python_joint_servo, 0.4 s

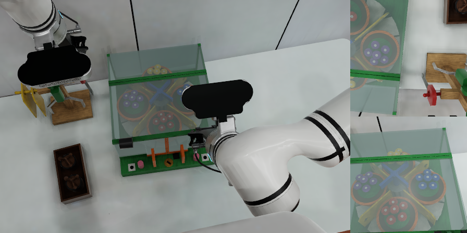R joints 74 96 -157 -112 38 90 116, 346 -78 158, 53 -2 -85, -4 -100 0, 26. L joints -82 -84 139 40 -82 -72 145, 532 166 223, 31 1 -95, -4 100 0, 21. Camera 103 35 782, 42 -8 -90, -19 -98 0
right.servo_j([1.296, 1.681, -2.739, -1.955, 0.662, 1.573, 2.032])
right.gripper.move(0.026)
left.servo_j([-1.433, -1.471, 2.428, 0.706, -1.436, -1.255, 2.522])
left.gripper.move(0.021)

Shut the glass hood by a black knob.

right.servo_j([1.269, 1.702, -2.744, -1.948, 0.628, 1.583, 2.027])
right.gripper.move(0.044)
left.gripper.move(0.020)
